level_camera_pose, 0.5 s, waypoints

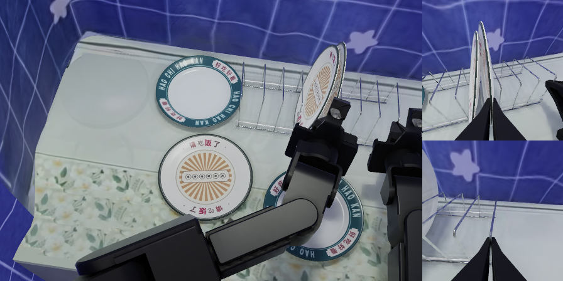R 335 725 414, 16 37 91, 99 -6 -15, 2. L 204 679 403, 36 35 87, 92 2 -39, 3. Camera 811, 0 88 47, 100 0 0
R584681353516537591599494485002 L551670351536535587592502461003

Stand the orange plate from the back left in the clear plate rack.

R584682353516538591599494485000 L550673352535536586592501462000
